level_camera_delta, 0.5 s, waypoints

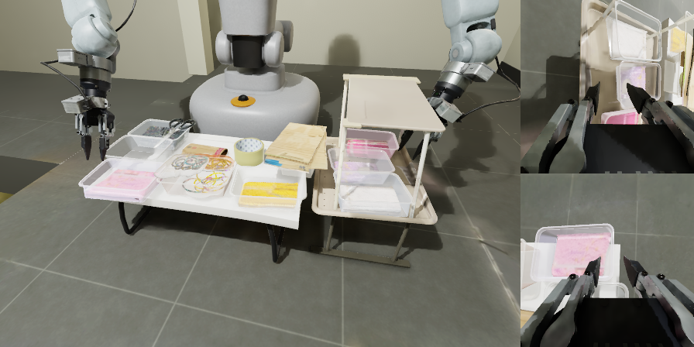R -434 374 611, -7 86 -50, -99 2 17, 40. L 405 400 658, -46 83 -31, -89 -43 16, 46. Camera 450, -1 58 81, 100 1 0

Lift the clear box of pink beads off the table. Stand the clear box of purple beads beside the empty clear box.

R499529485500501501501 L476527498502492511499
